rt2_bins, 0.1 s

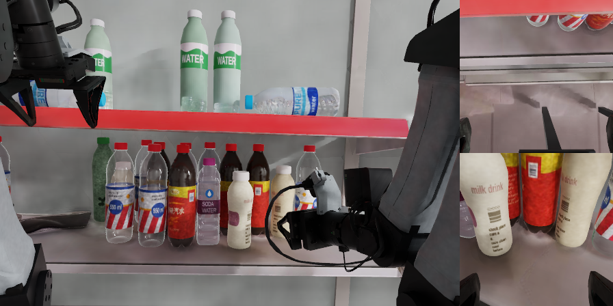R 308 -139 96, 88 41 -23, 42 -91 2, 80. L 197 280 300, 46 2 -89, 1 -100 -1, 98. Camera -252 -1 297, 99 1 -10, 2 -100 2

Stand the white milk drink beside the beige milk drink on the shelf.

0 130 133 127 129 127 129 46 128 128 128 128 128 128 0
